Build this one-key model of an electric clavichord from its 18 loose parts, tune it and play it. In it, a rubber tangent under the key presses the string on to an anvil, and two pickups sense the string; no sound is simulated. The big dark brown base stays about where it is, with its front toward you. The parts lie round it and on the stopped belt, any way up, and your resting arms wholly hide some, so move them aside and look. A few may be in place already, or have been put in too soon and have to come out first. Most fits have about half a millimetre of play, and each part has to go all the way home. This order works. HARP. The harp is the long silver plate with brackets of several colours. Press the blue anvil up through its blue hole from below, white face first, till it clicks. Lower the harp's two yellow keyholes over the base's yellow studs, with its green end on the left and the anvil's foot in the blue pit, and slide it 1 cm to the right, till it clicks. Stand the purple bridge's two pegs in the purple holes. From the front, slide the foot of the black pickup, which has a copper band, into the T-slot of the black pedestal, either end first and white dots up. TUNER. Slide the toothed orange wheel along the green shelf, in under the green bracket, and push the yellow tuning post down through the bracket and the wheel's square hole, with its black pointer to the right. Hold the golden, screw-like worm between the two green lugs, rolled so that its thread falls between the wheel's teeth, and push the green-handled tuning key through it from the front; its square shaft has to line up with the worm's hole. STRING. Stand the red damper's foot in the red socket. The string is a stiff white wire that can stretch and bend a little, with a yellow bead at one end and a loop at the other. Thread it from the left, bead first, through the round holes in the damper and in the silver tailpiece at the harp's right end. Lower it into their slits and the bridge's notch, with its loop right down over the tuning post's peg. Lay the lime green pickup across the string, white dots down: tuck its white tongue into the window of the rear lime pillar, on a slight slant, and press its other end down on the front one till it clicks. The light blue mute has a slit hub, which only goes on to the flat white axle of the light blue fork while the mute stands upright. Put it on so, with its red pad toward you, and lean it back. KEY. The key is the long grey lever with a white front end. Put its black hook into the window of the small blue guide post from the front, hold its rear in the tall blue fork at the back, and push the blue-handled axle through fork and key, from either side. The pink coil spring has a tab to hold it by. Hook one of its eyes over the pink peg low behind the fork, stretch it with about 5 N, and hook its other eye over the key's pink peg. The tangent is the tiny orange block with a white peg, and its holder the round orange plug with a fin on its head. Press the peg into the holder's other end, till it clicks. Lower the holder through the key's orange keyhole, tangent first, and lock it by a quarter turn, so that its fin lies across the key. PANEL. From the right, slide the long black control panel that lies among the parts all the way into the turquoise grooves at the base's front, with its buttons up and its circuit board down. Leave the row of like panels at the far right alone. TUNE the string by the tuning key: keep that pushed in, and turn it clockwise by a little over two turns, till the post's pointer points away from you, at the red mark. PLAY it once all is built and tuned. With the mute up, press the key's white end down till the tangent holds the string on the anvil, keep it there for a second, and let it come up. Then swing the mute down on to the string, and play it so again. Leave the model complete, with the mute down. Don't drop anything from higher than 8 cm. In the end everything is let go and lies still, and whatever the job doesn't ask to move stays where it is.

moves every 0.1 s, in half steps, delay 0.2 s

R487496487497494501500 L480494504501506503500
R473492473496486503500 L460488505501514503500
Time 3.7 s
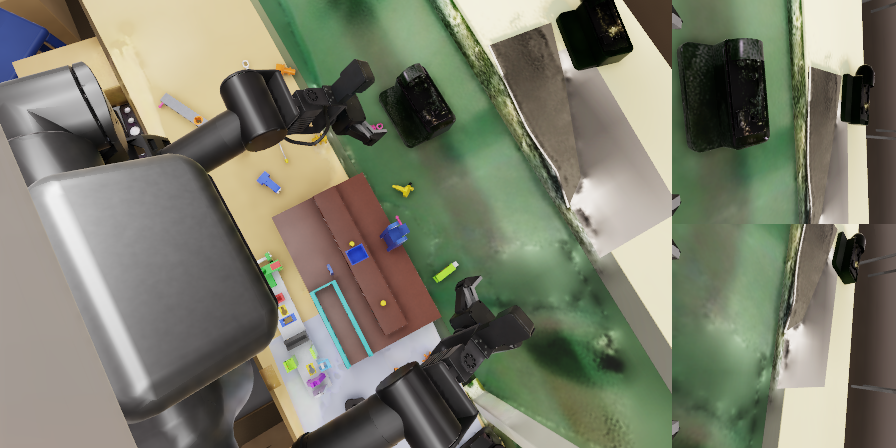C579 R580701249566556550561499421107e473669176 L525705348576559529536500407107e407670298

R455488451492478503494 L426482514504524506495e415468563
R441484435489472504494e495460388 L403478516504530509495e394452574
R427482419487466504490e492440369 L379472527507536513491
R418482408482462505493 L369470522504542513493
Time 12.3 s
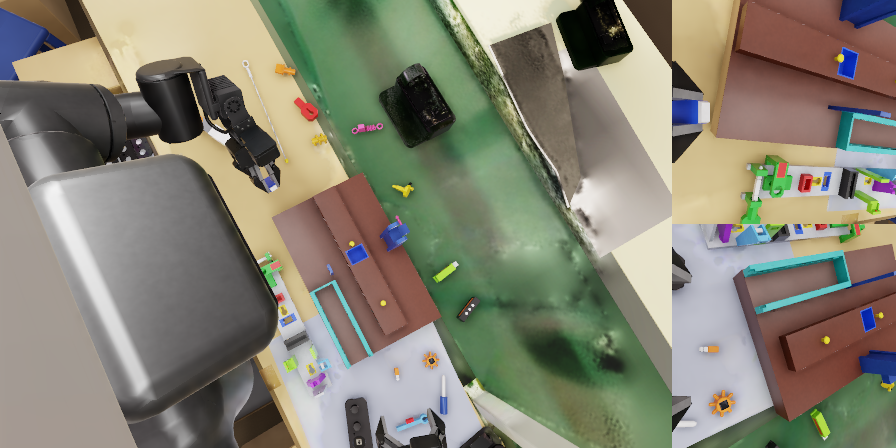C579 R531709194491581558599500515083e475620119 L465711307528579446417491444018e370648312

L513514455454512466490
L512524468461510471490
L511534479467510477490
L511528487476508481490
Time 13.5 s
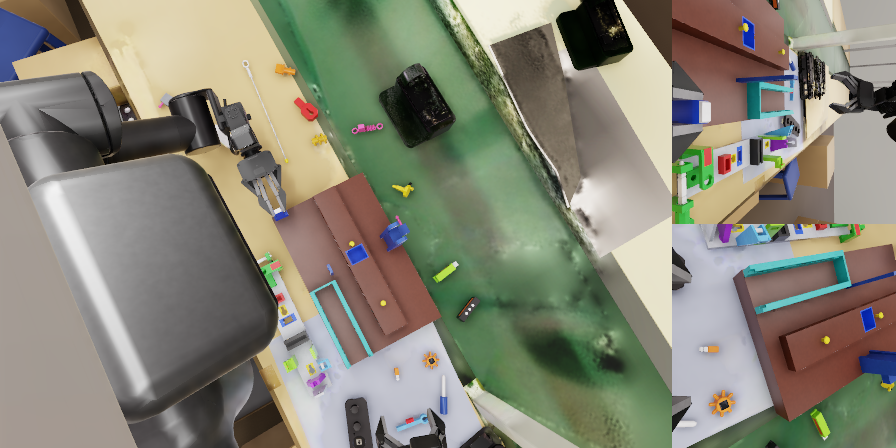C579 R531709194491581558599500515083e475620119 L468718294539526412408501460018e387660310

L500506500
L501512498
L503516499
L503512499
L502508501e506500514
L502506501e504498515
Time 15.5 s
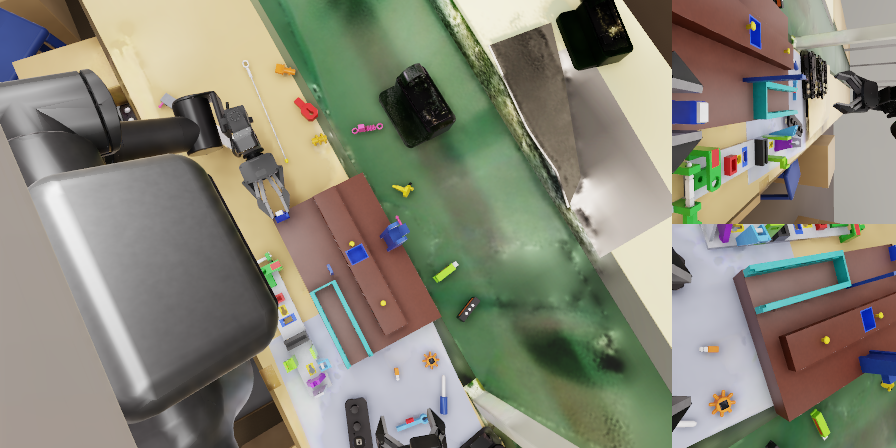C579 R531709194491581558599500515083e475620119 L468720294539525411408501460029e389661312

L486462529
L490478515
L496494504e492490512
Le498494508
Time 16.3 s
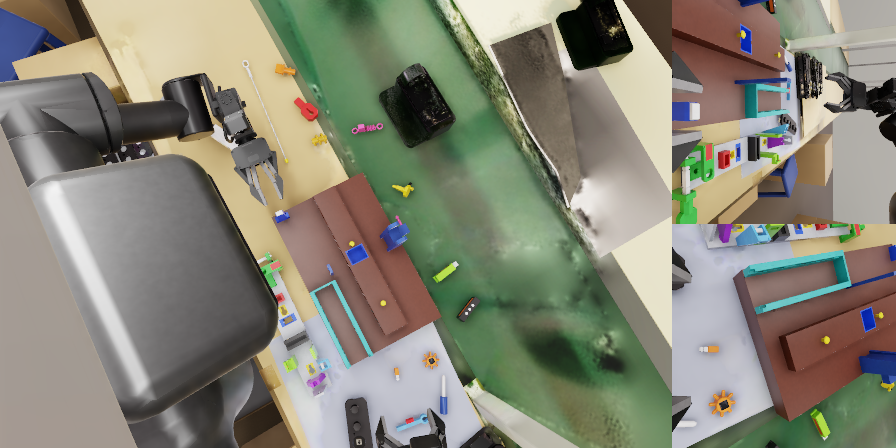C579 R531709194491581558599500515083e475620119 L466713300539526411408501460029e384656317

Le497472555
L493502501e502466568
L496502500e508464569
Le514460574
L496502503e521454580
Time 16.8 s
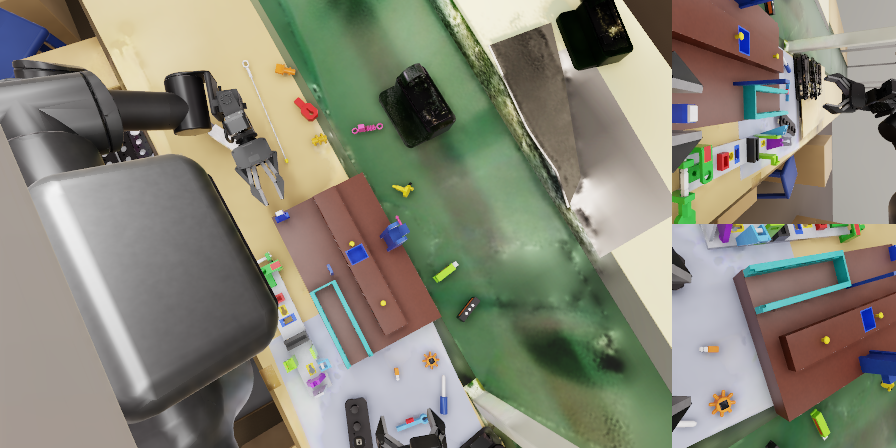C579 R531709194491581558599500515083e475620119 L466713299539525411408501460029e384652325

L493502505e527452580
L492502507e534450580
L493502510e539450578
L492502512e548448578
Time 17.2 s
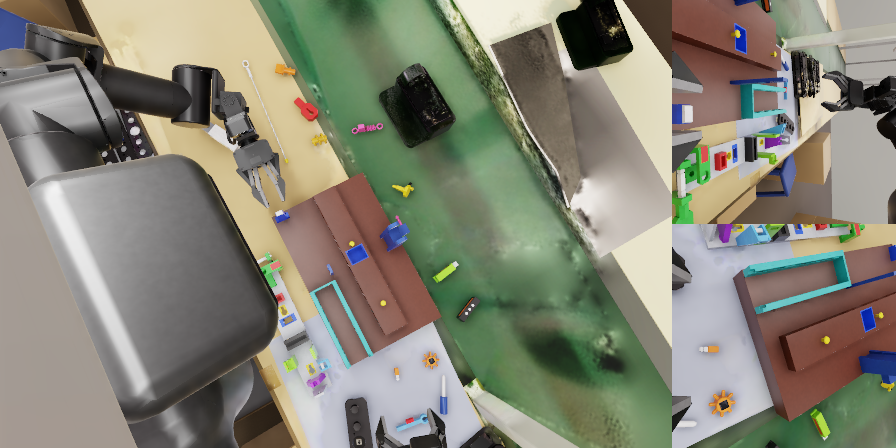C579 R531709194491581558599500515083e475620119 L467713298538525411408502461029e388647336

L492502512e561444580
L491504513e573442581
L491504518503496504500e587436586
L488504525504494506500e601432588
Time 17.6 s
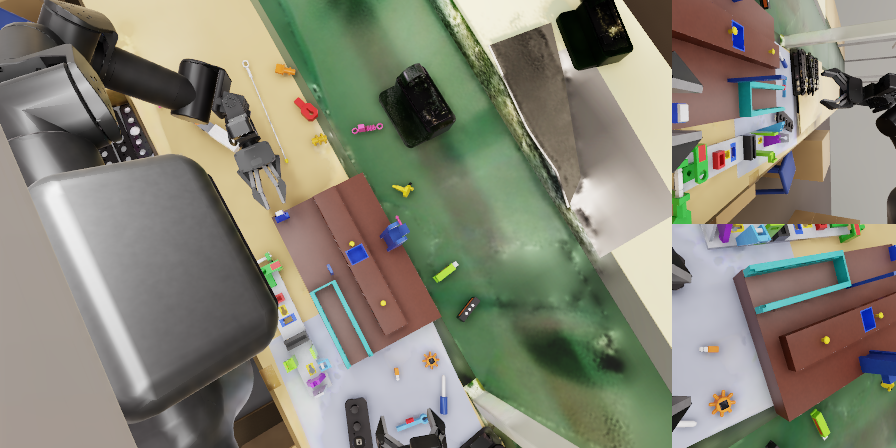C579 R531709194491581558599500515083e475620119 L467712297537524410407502462029e393643343

L485504530504492506500e606428588
L481506538505490507500e594432580
L478508545507490508500e582434572
L474508552507488508500e570436566
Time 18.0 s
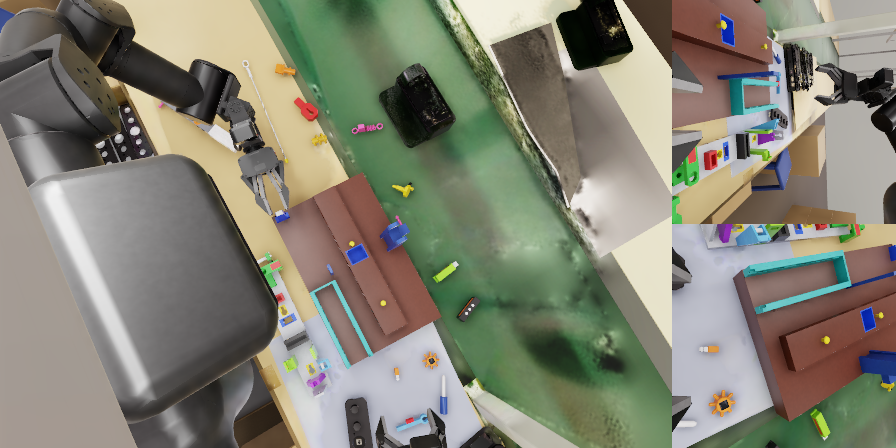C579 R531709194491581558599500515083e475620119 L469712293535522409406503465029e399642347

L474508556509488509500e558438558
L472510560509486509500e547442553
L474510561509486509500e538446546
L474510561509486509500e525452539
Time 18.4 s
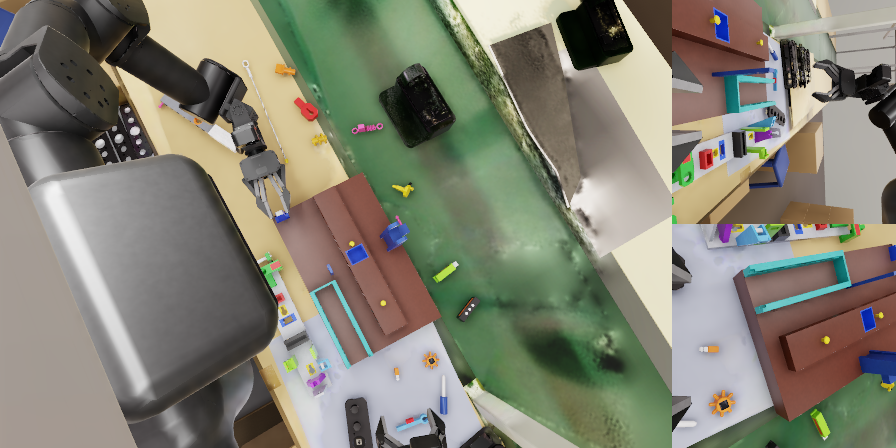C579 R531709194491581558599500515083e475620119 L469712292534521408406503466029e404640350

L475508559509486509500
L479508556507486508500
L481506547505484507500e504470520
L481506538504486506500e505474518
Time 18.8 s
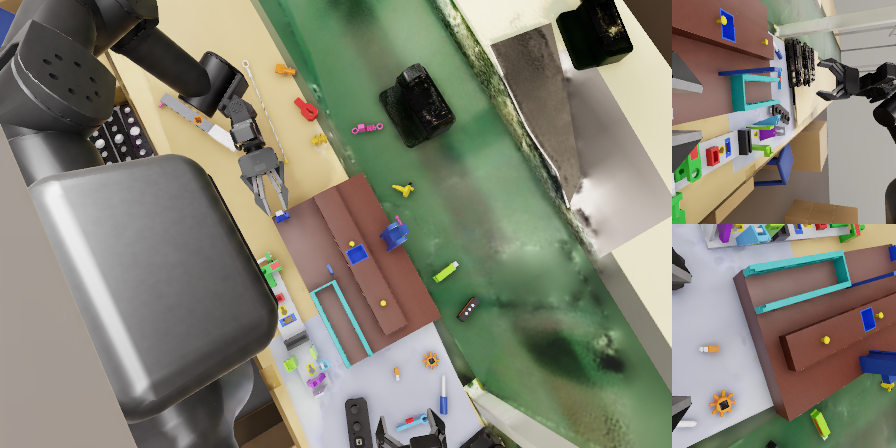C579 R531709194491581558599500515083e475620119 L468712294533523409406502466029e408637353

L482504540504486506500
L486504542504486506500
L484506541504486506500
L484506528504490504500
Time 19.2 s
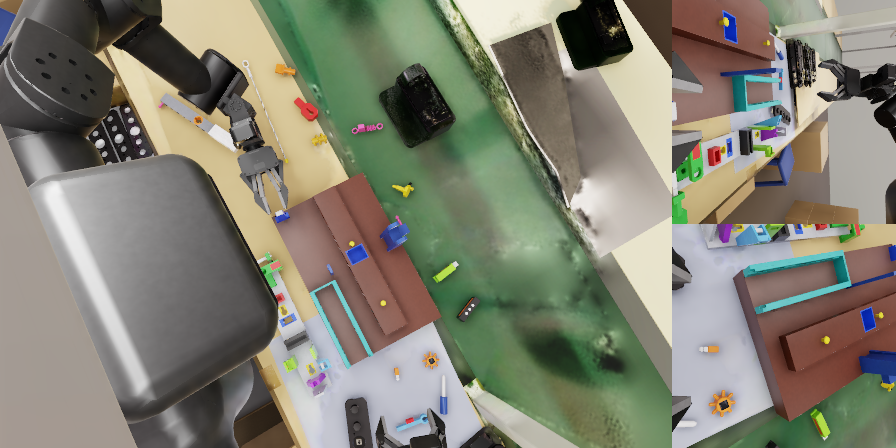C579 R531709194491581558599500515083e475620119 L468712295534524409406502465029e409636354

L485506513503494504500
L490502506
L496500503
hold
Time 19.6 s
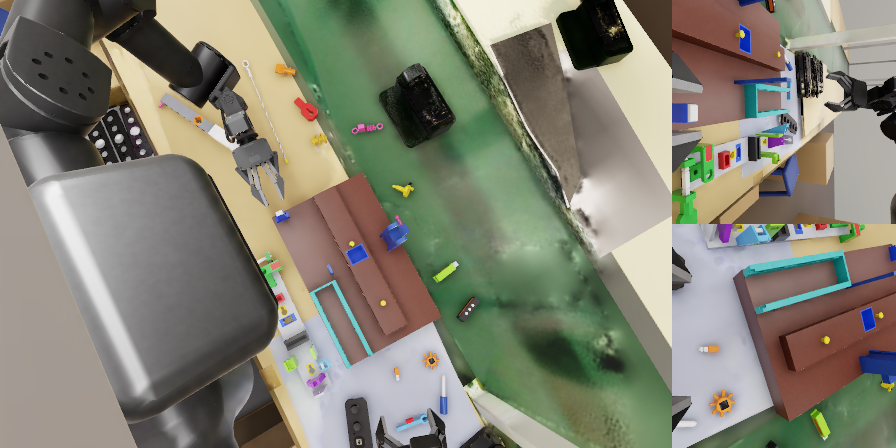C579 R531709194491581558599500515083e475620119 L466713299538526411408501461029e408634356

hold
hold
hold
hold
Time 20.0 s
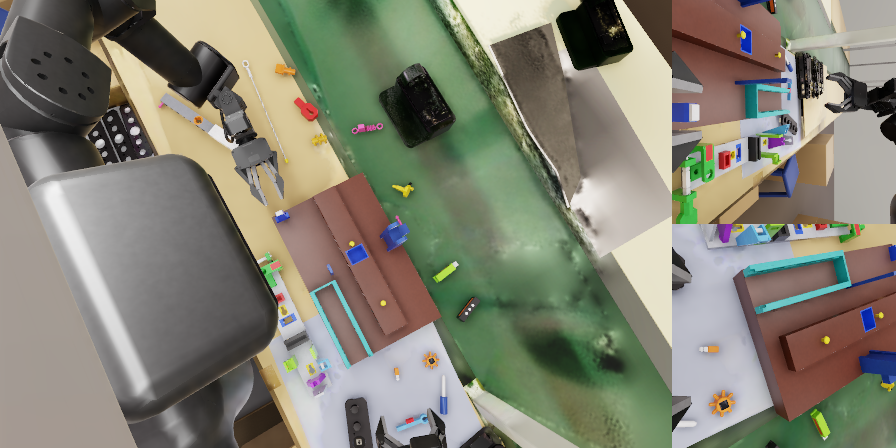C579 R531709194491581558599500515083e475620119 L466713300539526412408501460029e408633356

L503500481503502504508
L507498463506502505508
L515492438512504508512
L517492421514506512508
L522486402516508512513
L525488392520508514509
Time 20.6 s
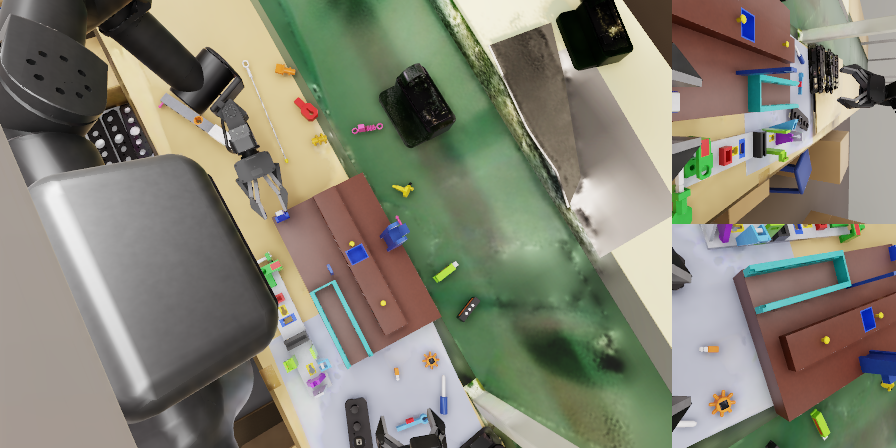C579 R531709194491581558599500515083e475620119 L467714290535535413408498462040e407630357

L523490386522508513514
L520496387523506512510
L517506385524504510514
L512514385526502511510
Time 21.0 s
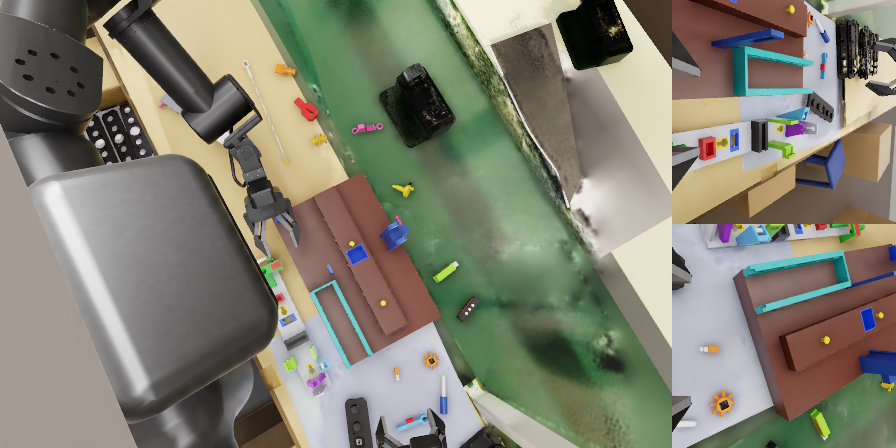C579 R531709194491581558599500515083e475620119 L472715270527553420407493465056e411629358

L505526386527500509515
L505534386530498506510
L501538391528496507513
L500534393526496506509
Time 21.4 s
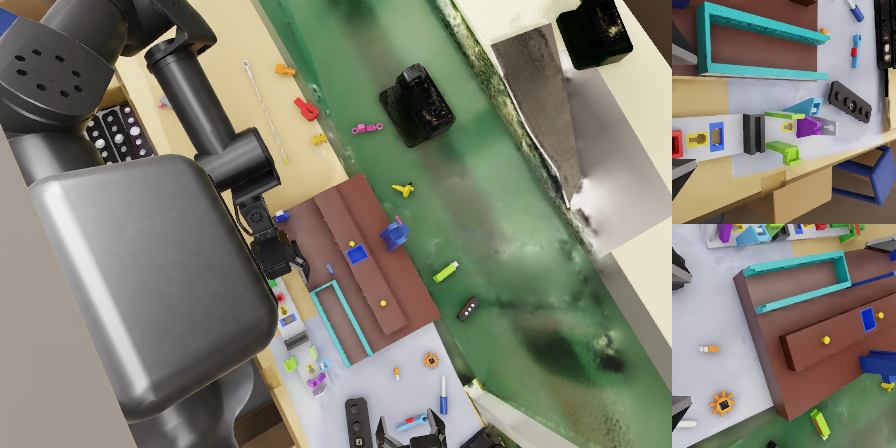C579 R531709194491581558599500515083e475620119 L474722250523572435408494461072e424641352

L498532414522496504510
L499524426516498504506
L497518452512498504505
L499510466505498503500
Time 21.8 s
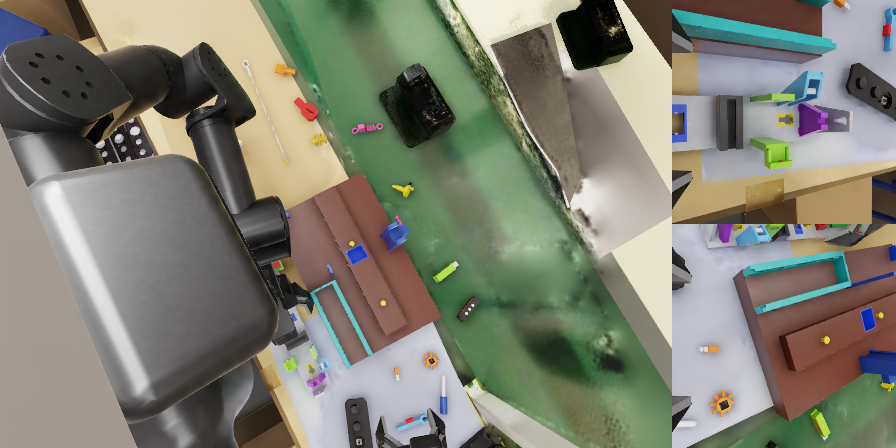C579 R531709194491581558599500515083e475620119 L474729234522584451409499457086e436656334

L499504484
L499502493
L501500498
hold
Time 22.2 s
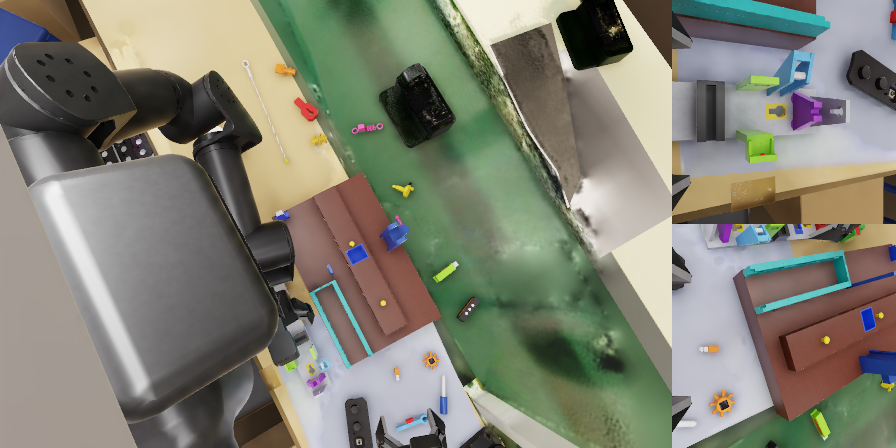C579 R531709194491581558599500515083e475620119 L474731228522587455410500457089e438661326

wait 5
L503516495500500500486
L504528491500500500486
L503532490500500500490
L499520493
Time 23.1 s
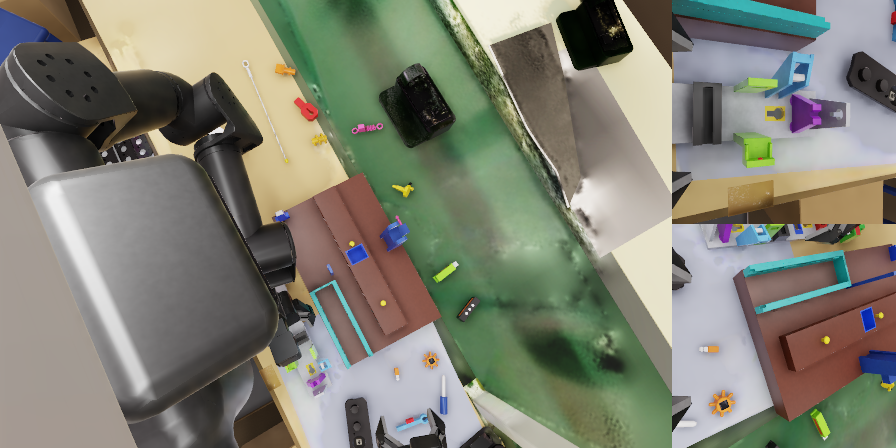C579 R531709194491581558599500515083e475620119 L475733228522586455410500456082e439661325

L498516495500500500494
L500514496500500500494
L500516496
L498516495
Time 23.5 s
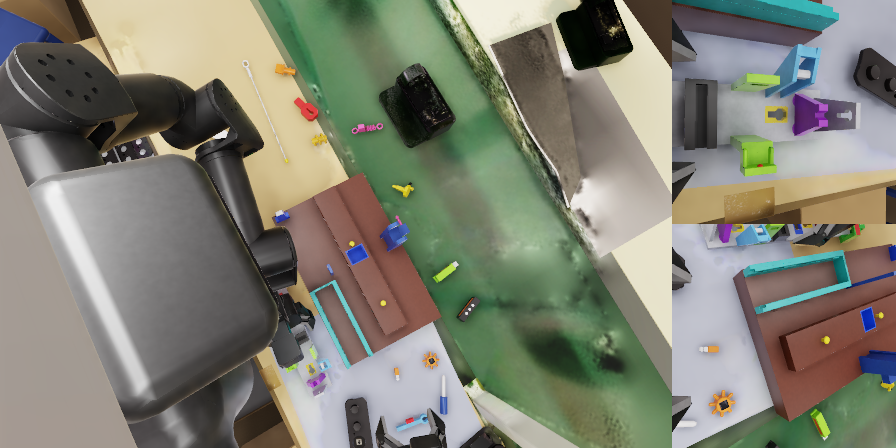C579 R531709194491581558599500515083e475620119 L476737227522587455410500456073e439662324

L498514495
L497512496
L499508497
L499506497
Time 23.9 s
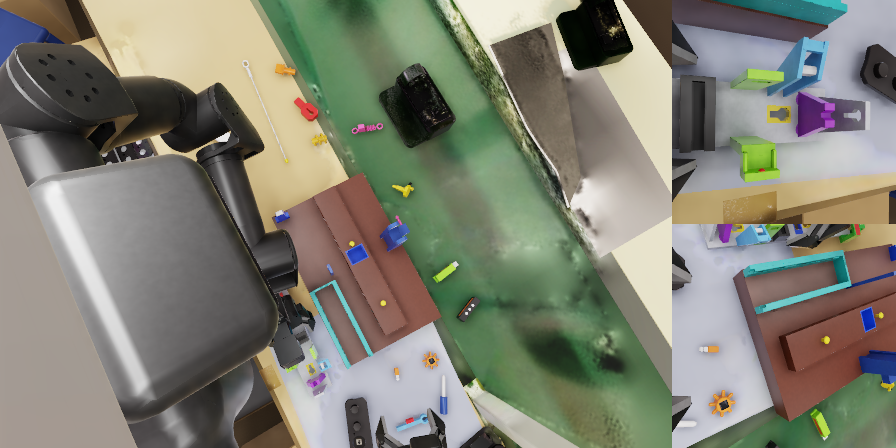C579 R531709194491581558599500515083e475620119 L476740226522587455410500456070e439662322

L499504497500502500473
L497502496500502500473
L498500499500500500482
L500500500500500500489
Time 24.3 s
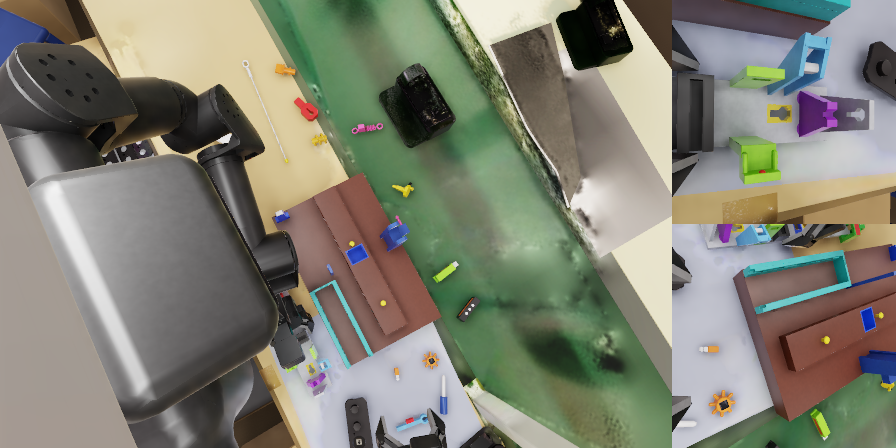C579 R531709194491581558599500515083e475620119 L476741226522587455410500456059e439663322

L500500500500500500489
L500500500500500500489
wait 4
L500484500
L500468500
L504442506
L505426516
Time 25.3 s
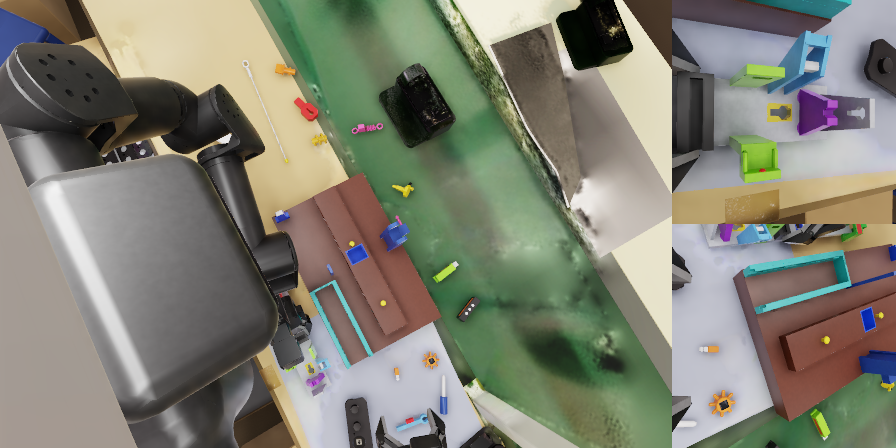C579 R531709194491581558599500515083e475620119 L475740226521587456410500456056e439662322

L505414530
L505406540
L506408550
L508412555499500497490
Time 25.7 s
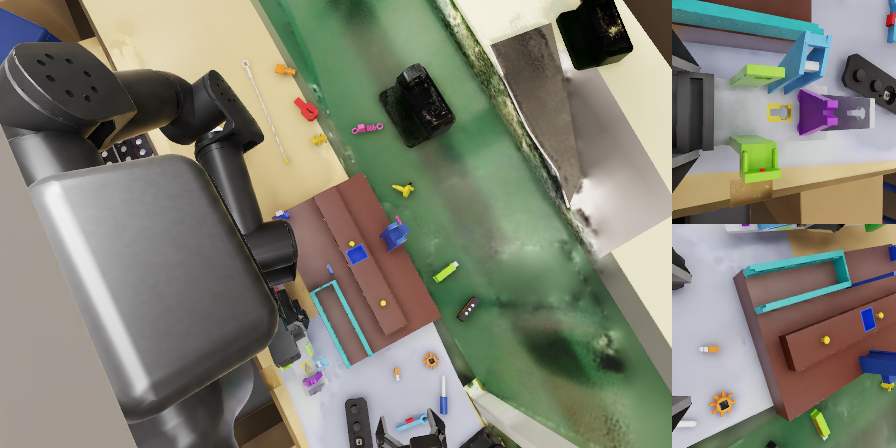C579 R531709194491581558599500515083e475620119 L474725230521587456410499457056e439660327

L506444577e496446576
L507470593e487424598
L504494614504502497490
L500498612
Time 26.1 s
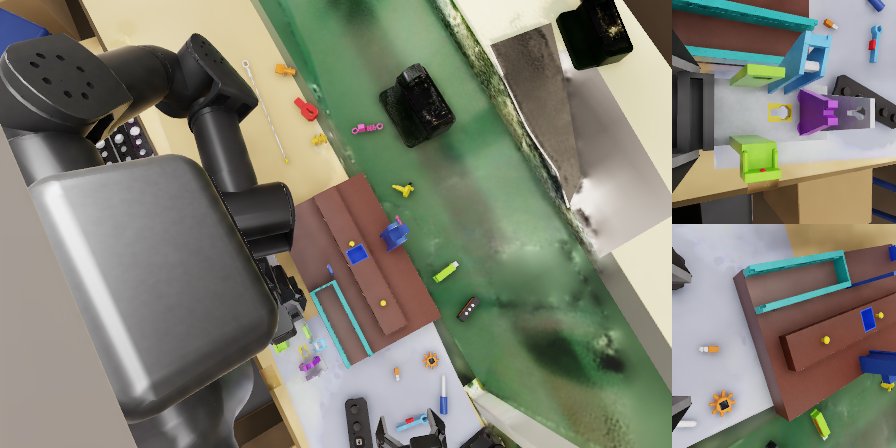C579 R531709194491581558599500515083e475620119 L474711242521586454410498457056e436653338

L498500613
L496500612
L497502601
L496504594
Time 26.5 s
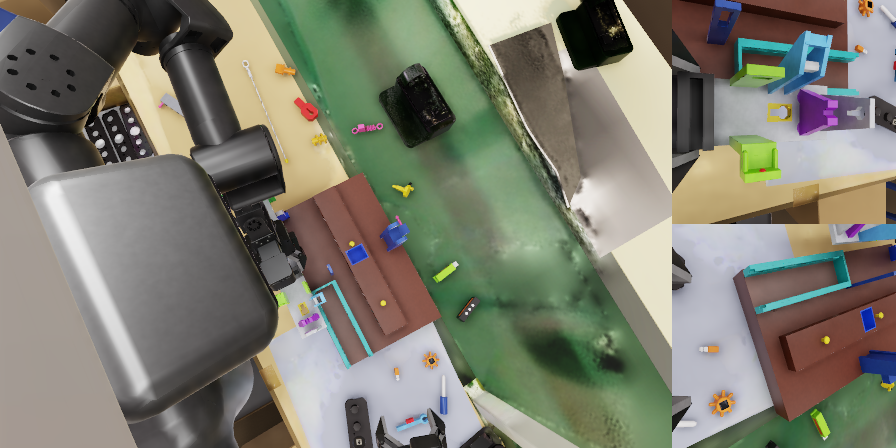C579 R531709194491581558599500515083e475620119 L474711263521586454409499458056e428636355

L498504575
L499506564
L500504540
L499504529
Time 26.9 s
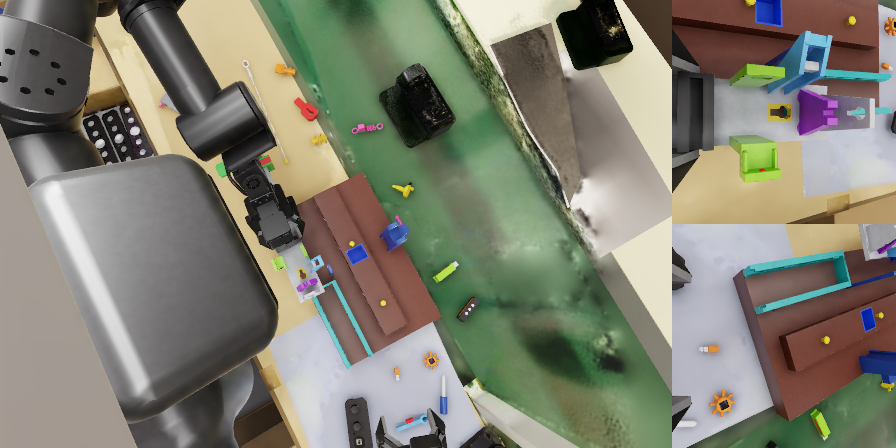C579 R531709194491581558599500515083e475620119 L473712280521587455409500458056e417623362

L499500511
L500498504
hold
hold
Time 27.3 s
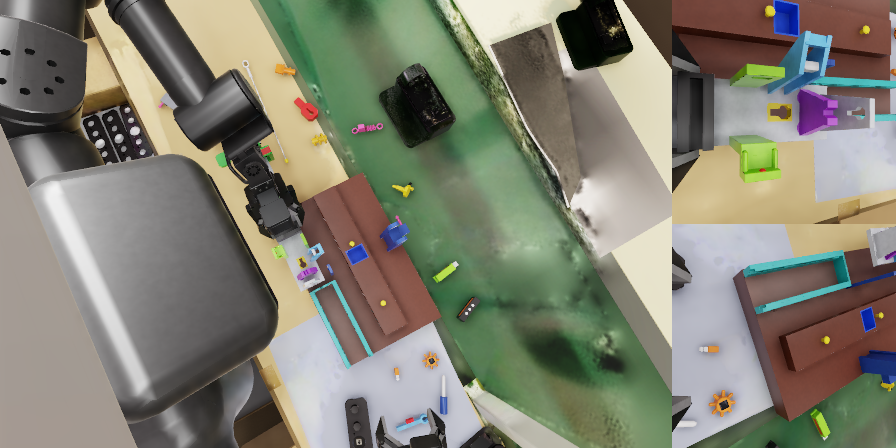C579 R531709194491581558599500515083e475620119 L473713284521587455409500458056e413621363

L500504500
L502510501
L502512501
L501508498
L499506497
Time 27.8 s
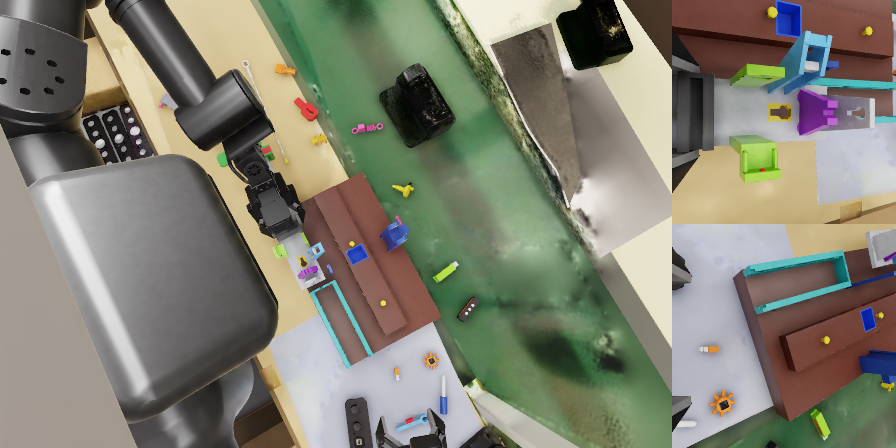C579 R531709194491581558599500515083e475620119 L473714285521587455410500457056e413621363

L499506497
L500504496
L502502496
hold
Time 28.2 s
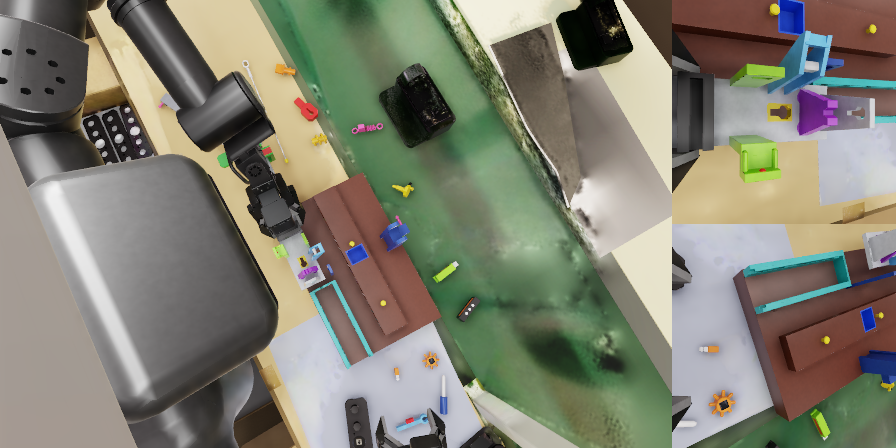C579 R531709194491581558599500515083e475620119 L473715285521587455410500457056e414621362

L500500496
L498500495
L497500496
L498502499
L499502502
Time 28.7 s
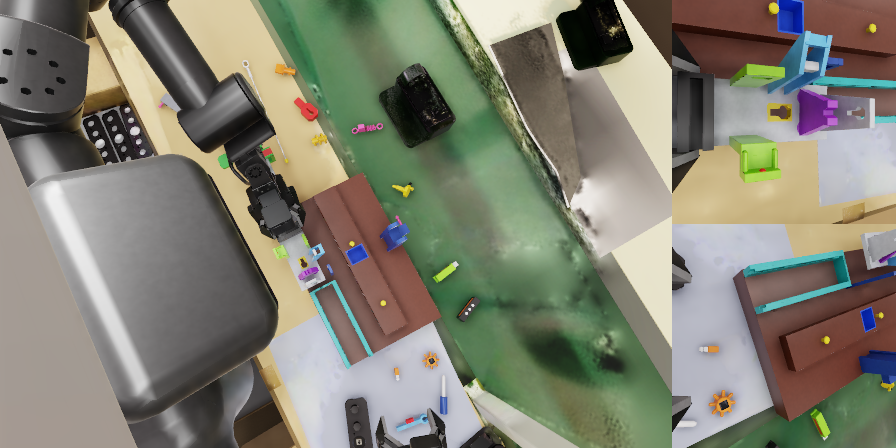C579 R531709194491581558599500515083e475620119 L473716284521587455409500457056e414622362

L499508502
L499514502
L498514499
L499512497
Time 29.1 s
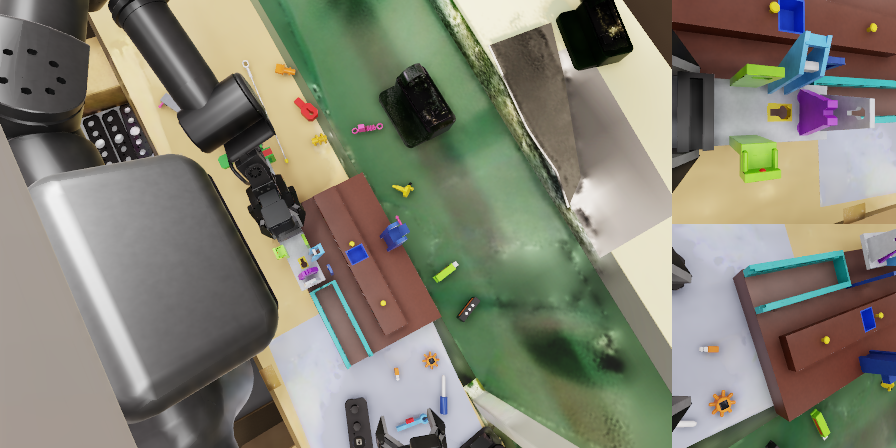C579 R531709194491581558599500515083e475620119 L473717285521587455409500458056e414622362

L501514498
L501512498
L501512498
L501514498
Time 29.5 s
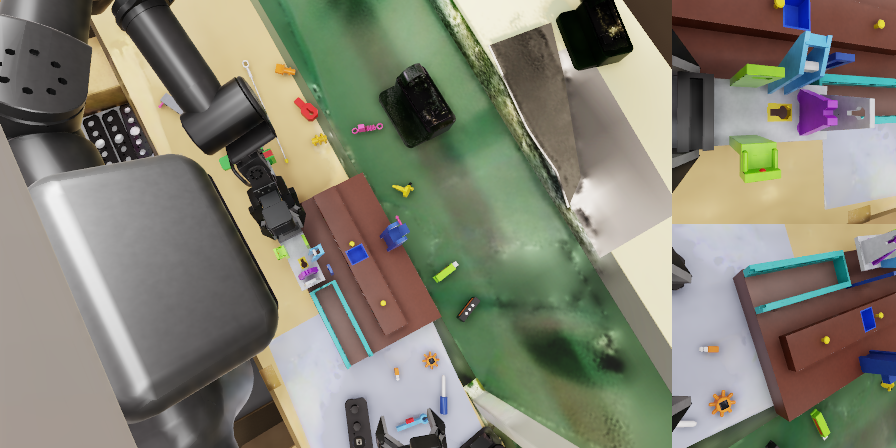C579 R531709194491581558599500515083e475620119 L473719285521587455409500458056e415623362

L499514497
L499512497
L501514498
L501512498
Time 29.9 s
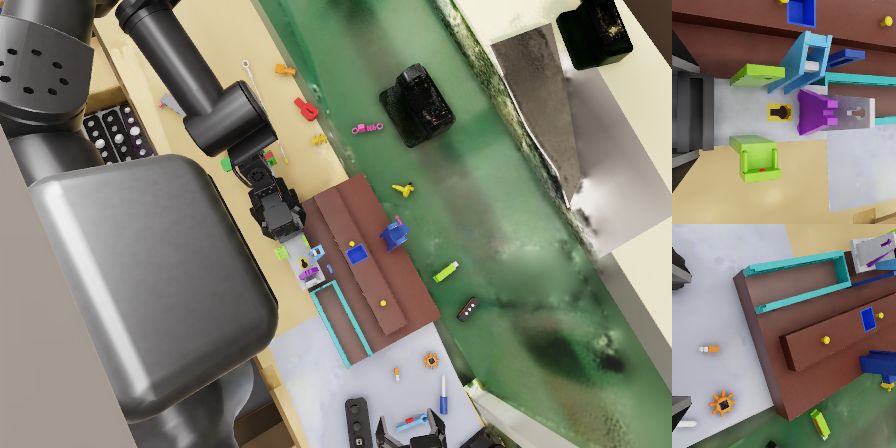C579 R531709194491581558599500515083e475620119 L473722285521587455409500457056e416624361

L499506497
hold
hold
hold
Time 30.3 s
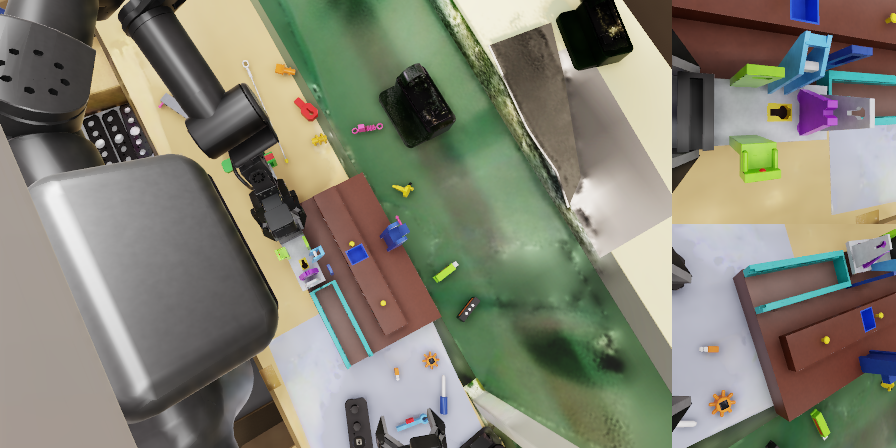C579 R531709194491581558599500515083e475620119 L473724284521587455409500458056e416625361

L500504500
L499506502
L497508501
L497508501
L497508501
L496510503
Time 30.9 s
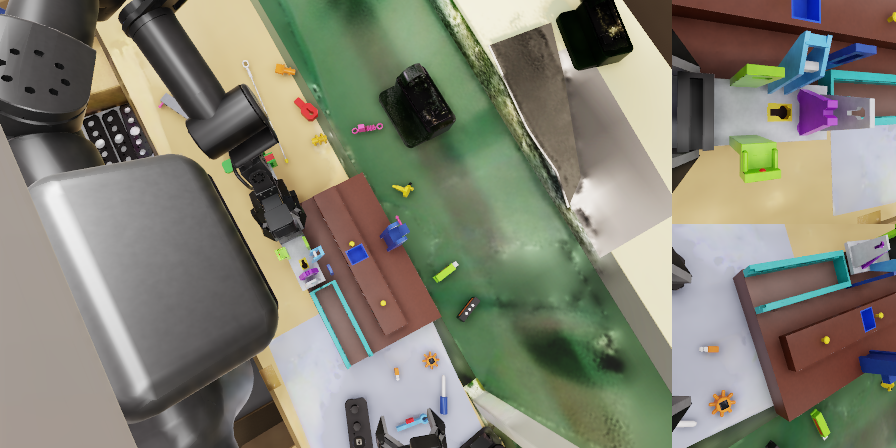C579 R531709194491581558599500515083e475620119 L473724284521587455409500458056e416626361

L496510503
L496510504501500503490
L496506503
L497504501
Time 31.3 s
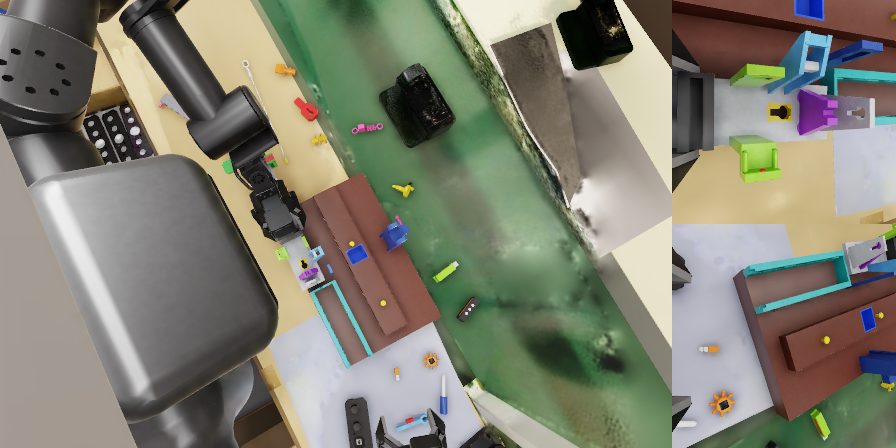C579 R531709194491581558599500515083e475620119 L473726285521587455409500458056e416626361

L497504501
L497504501
L496504503
L496504503
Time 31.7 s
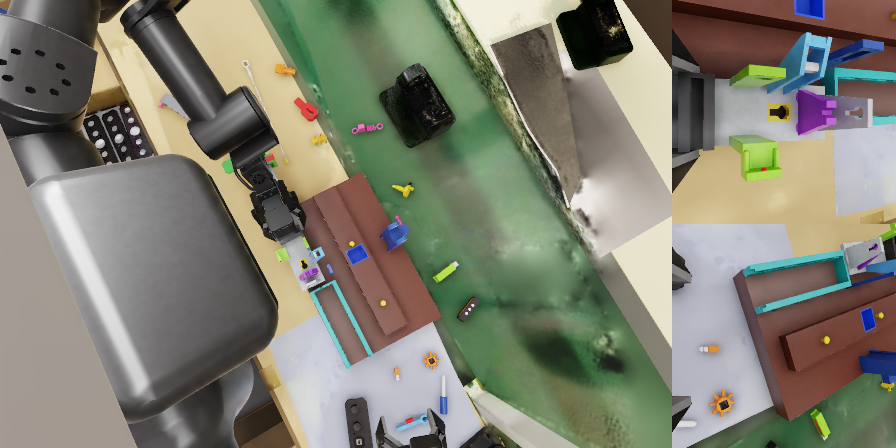C579 R531709194491581558599500515083e475620119 L473726285521587455409500458056e416626361

L496502503
L497502501
hold
L497502501
L498502504
L498502504
L497486501
L497468501
L503436499
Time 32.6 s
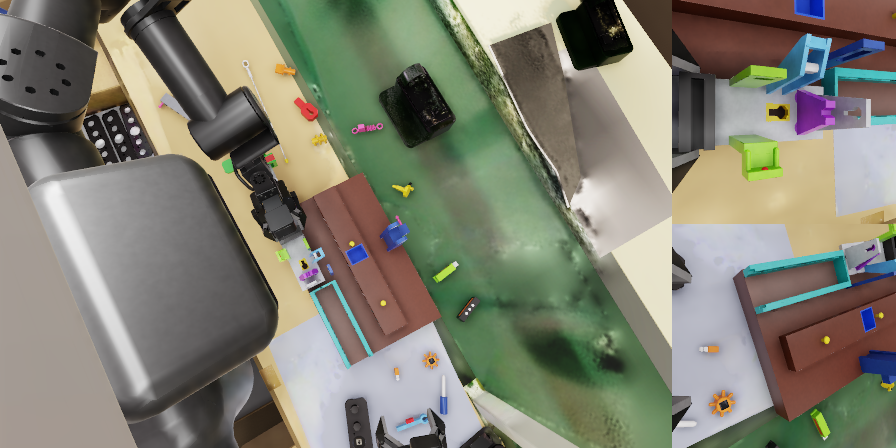C579 R531709194491581558599500515083e475620119 L472726285520587455409499458056e416626361

L509416500
L513398500
L513388500
L539398488
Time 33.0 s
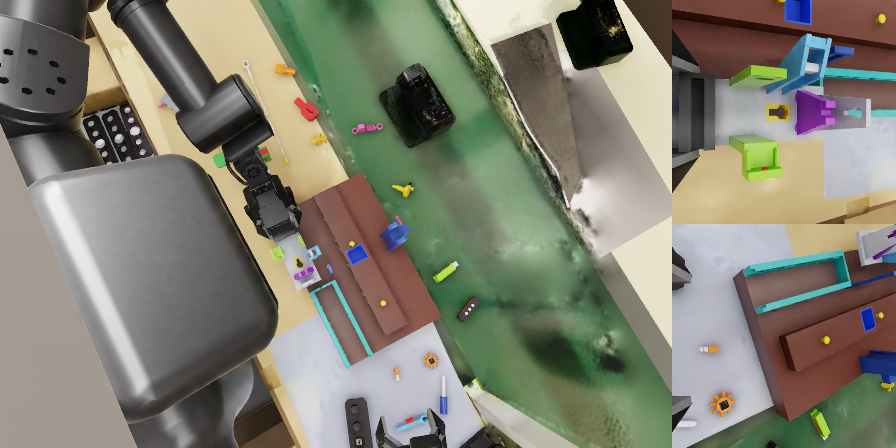C579 R531709194491581558599500515083e475620119 L471715285519587455409497458056e414621362

L564416478
L593448461500502491490
L606474452500500491490
L609490447
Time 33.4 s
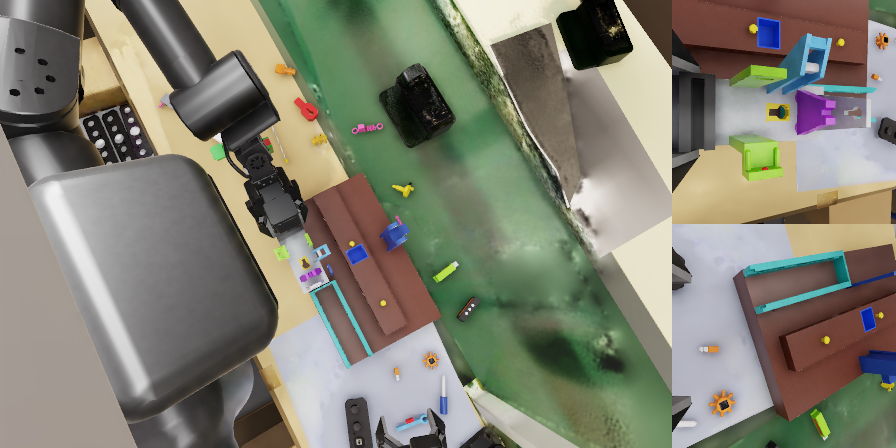C579 R531709194491581558599500515083e475620119 L477698282518588455410497457056e419618363

L610490445
L607492446
L607492446498498495490
L595516453
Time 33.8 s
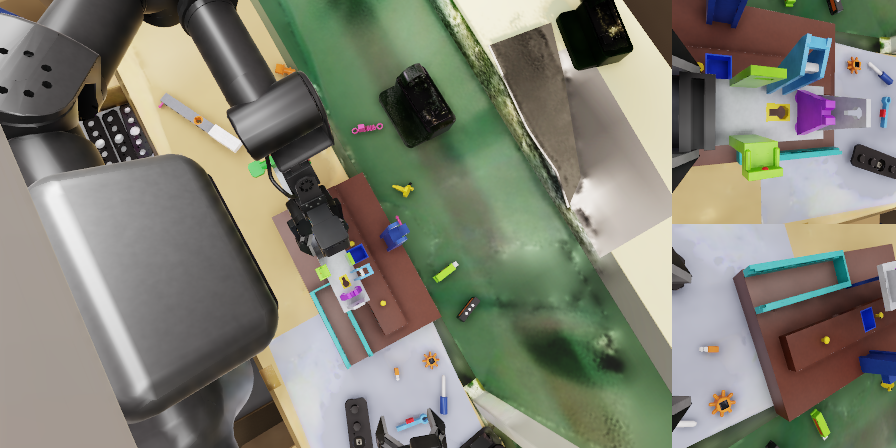C579 R531709194491581558599500515083e475620119 L497697272520587456410498456056e440626358

L581540458
L542566474
L513578487
L497572496
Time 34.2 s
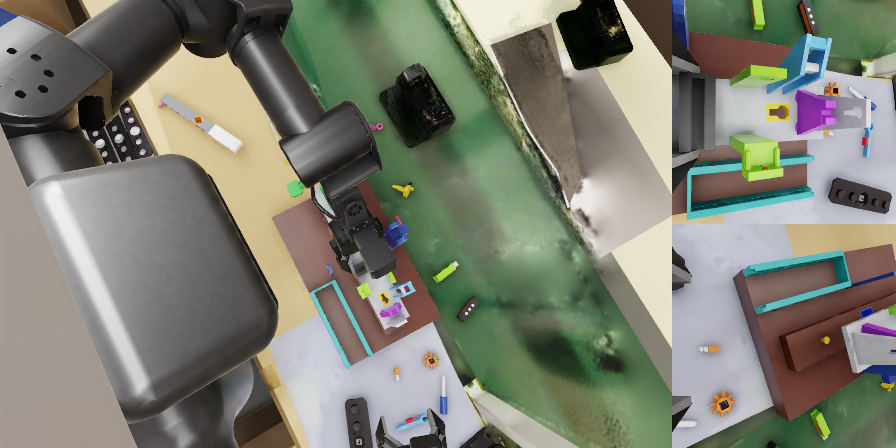C579 R531709194491581558599500515083e475620119 L515703264523587456411501455056e454632349

L496558496
L500534496
L500522496
L504506496
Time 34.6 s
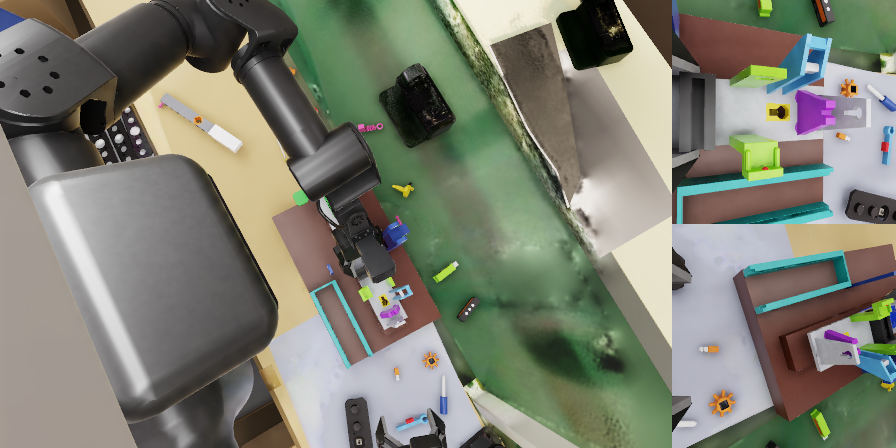C579 R531709194491581558599500515083e475620119 L515716264522587456411500455056e454636346

L503498495
L504494496
L504494497
L504494497
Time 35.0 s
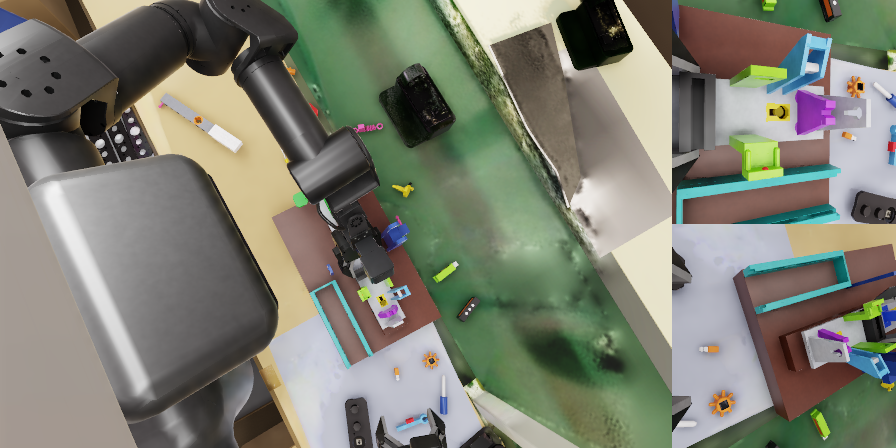C579 R531709194491581558599500515083e475620119 L515719264522587456411500455056e454637346

L504496497
L504496497
L503496499
hold
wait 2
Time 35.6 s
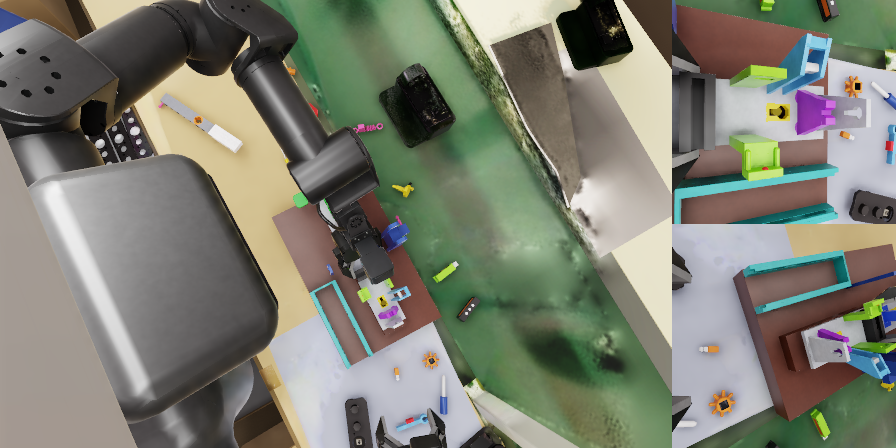C579 R531709194491581558599500515083e475620119 L515718263522587455410500456056e454637346

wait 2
L500504500498500499490
L502508501495500497490
L498512504495498497490
L495516506496498500490
L496512503
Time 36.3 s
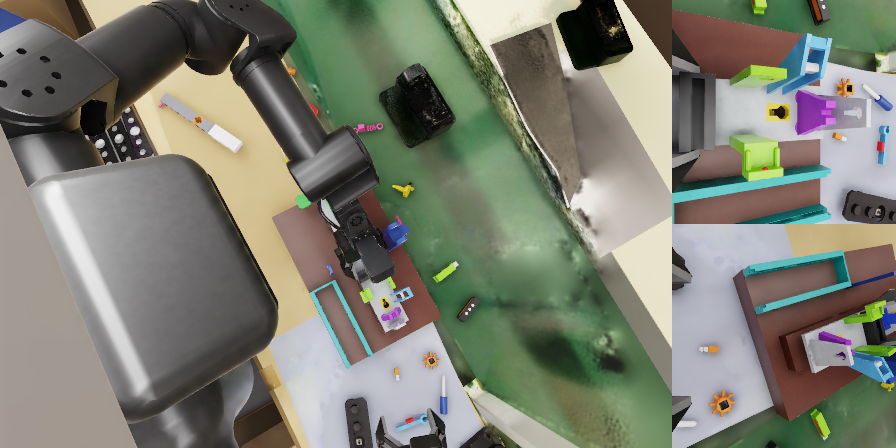C579 R531709194491581558599500515083e475620119 L516718263524585453410501456056e454637346

L496508504
L496504503
L497504501
L496504498
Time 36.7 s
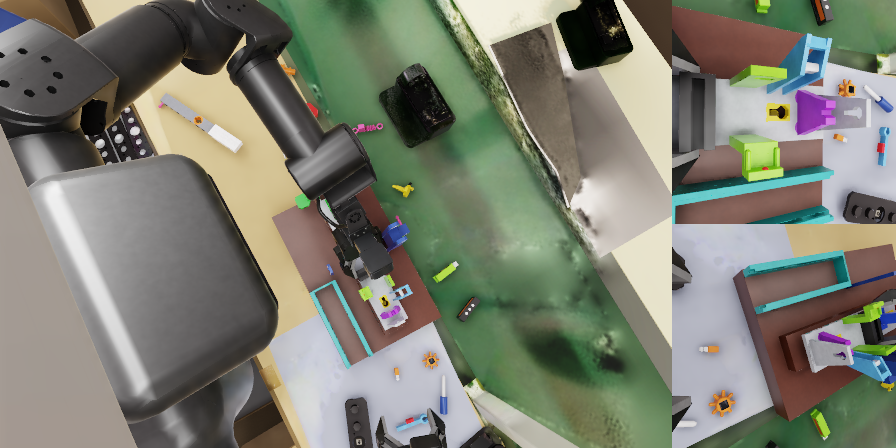C579 R531709194491581558599500515083e475620119 L516719263524584452411500455056e452638346

L497504501
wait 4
L498504499
L496508500
L497508501
L499508502
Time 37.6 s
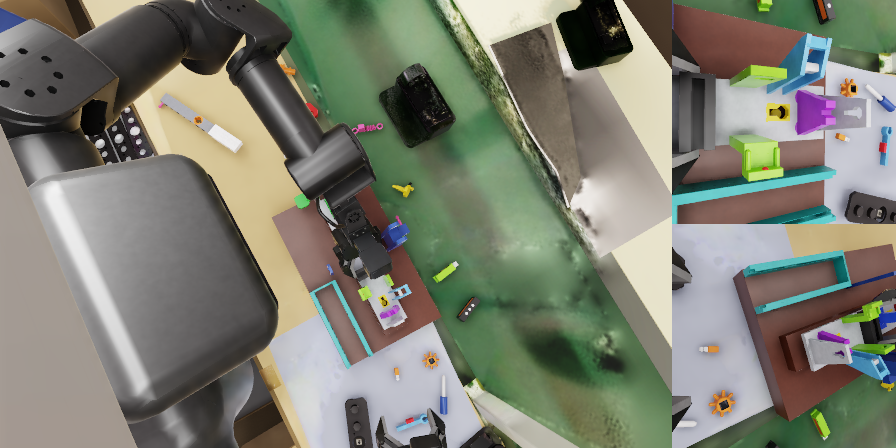C579 R531709194491581558599500515083e475620119 L516720264524584452411500455056e452638346

L502506501
hold
hold
L499502497
